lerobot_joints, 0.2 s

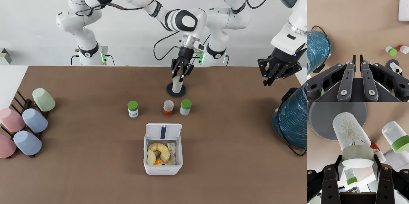R joints 36 31 44 -103 -64 99 -15, 321 124 95, 61 -29 -74, 72 59 37, 49. L joints -10 4 4 -84 -1 91 5, 590 382 374, 3 1 -100, -14 -99 -1, 12. Camera 1058 -30 889, -59 3 -81, 1 100 2
{"right_j1.pos": 35.6, "right_j2.pos": 31.0, "right_j3.pos": 44.1, "right_j4.pos": -103.2, "right_j5.pos": -64.4, "right_j6.pos": 98.6, "right_j7.pos": -15.3, "right_grip.pos": 56, "left_j1.pos": -9.9, "left_j2.pos": 4.4, "left_j3.pos": 4.4, "left_j4.pos": -84.2, "left_j5.pos": -0.6, "left_j6.pos": 91.2, "left_j7.pos": 5.0, "left_grip.pos": 13}

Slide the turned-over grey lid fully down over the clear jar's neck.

{"right_j1.pos": 35.8, "right_j2.pos": 31.3, "right_j3.pos": 43.8, "right_j4.pos": -103.0, "right_j5.pos": -64.3, "right_j6.pos": 98.8, "right_j7.pos": -16.0, "right_grip.pos": 10, "left_j1.pos": -9.9, "left_j2.pos": 4.4, "left_j3.pos": 4.4, "left_j4.pos": -84.2, "left_j5.pos": -0.6, "left_j6.pos": 91.2, "left_j7.pos": 5.0, "left_grip.pos": 13}
